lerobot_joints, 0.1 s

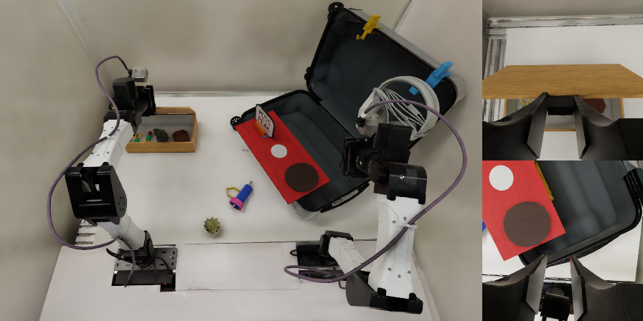R joints -9 53 82 -74 -8 -7, 193 -316 307, 71 2 -71, 3 -100 0, 29. L joints 2 96 80 -12 2 1, 498 317 229, 88 0 -47, 0 -100 0, 30. Camera -180 5 950, 52 -2 -86, -2 -100 2
{"right_j1.pos": -9.2, "right_j2.pos": 53.2, "right_j3.pos": 81.6, "right_j4.pos": -74.3, "right_j5.pos": -7.7, "right_j6.pos": -7.4, "right_grip.pos": 34, "left_j1.pos": 2.1, "left_j2.pos": 96.4, "left_j3.pos": 79.8, "left_j4.pos": -12.0, "left_j5.pos": 1.7, "left_j6.pos": 1.0, "left_grip.pos": 35}

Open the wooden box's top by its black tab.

{"right_j1.pos": -9.2, "right_j2.pos": 53.2, "right_j3.pos": 81.6, "right_j4.pos": -74.3, "right_j5.pos": -7.7, "right_j6.pos": -7.4, "right_grip.pos": 35, "left_j1.pos": 1.0, "left_j2.pos": 102.5, "left_j3.pos": 86.5, "left_j4.pos": -4.9, "left_j5.pos": 1.2, "left_j6.pos": 0.9, "left_grip.pos": 28}
